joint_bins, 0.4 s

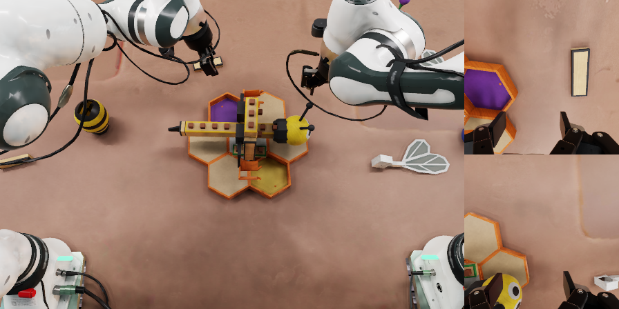R joints 35 -2 4 -131 -5 129 49, 399 -213 202, 3 -7 -100, -11 -99 7, 76. L joints -37 31 1 -100 -19 139 -120, 546 84 120, 0 -25 -97, 99 13 -3, 69. Camera -89 19 1042, 36 1 -93, 0 -100 -2

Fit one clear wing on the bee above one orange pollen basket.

120 124 120 117 120 135 120 222 123 166 142 187 144 91 107 202
